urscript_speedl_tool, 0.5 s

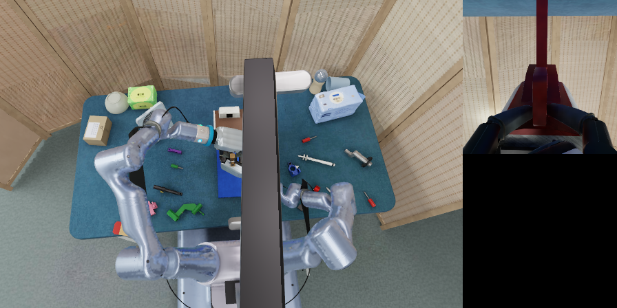R -6 1098 467, -2 9 100, -100 0 -2, 11, tips 3 81 129, 5 117 135, -7 87 84, -25 86 81, -44 91 80. L -1 1012 399, 1 99 -17, 100 -1 3, 17, tips -1 72 134, 1 115 141, 11 83 87, 29 84 82, 48 90 80. Camera 1253, 0 93 37, 100 1 0

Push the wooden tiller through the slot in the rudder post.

speedl(in_tool([0.000, 0.000, 0.000, 0.00, 0.00, 0.00]), a=5) # right
rq_move(255) # right
set_thumb([0.000, 0.000, 0.000]) # right
set_index([0.000, 0.000, 0.000]) # right
set_middle([0.000, 0.000, 0.000]) # right
set_ring([0.000, 0.000, 0.000]) # right
set_little([0.000, 0.000, 0.000]) # right
speedl(in_tool([0.007, 0.001, -0.001, 0.00, 0.00, 0.00]), a=5) # left
rq_move(255) # left
set_thumb([0.000, 0.000, 0.000]) # left
set_index([0.000, 0.000, 0.000]) # left
set_middle([0.000, 0.000, 0.000]) # left
set_ring([0.000, 0.000, 0.000]) # left
set_little([0.000, 0.000, 0.000]) # left
